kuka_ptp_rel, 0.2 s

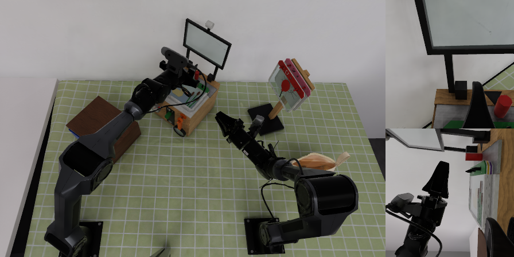R joints 5 97 -24 -35 -69 101, 362 -149 183, 79 61 -1, 0 -1 -100, 13. L joints -34 123 -107 -7 8 8, 530 -46 248, 79 -55 -27, -57 -82 0, 36. Camera -9 4 851, 44 -8 -90, -2 -100 7

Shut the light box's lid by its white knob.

R: GRIP(14.5)
L: PTP_REL {A1 0.41, A2 0.87, A3 1.78, A4 10.01, A5 -15.49, A6 -10.72}
L: GRIP(36.2)
